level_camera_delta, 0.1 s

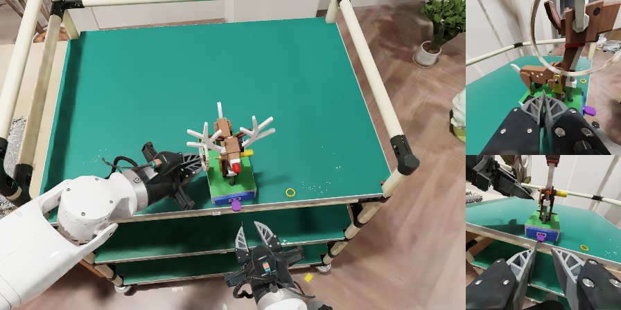R 36 696 247, -25 38 89, 94 -13 32, 30. L -61 647 369, 68 43 60, 59 17 -79, 0. Camera 746, 1 86 51, 100 -1 0

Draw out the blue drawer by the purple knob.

R493502510495506505499 L504515511491499496500
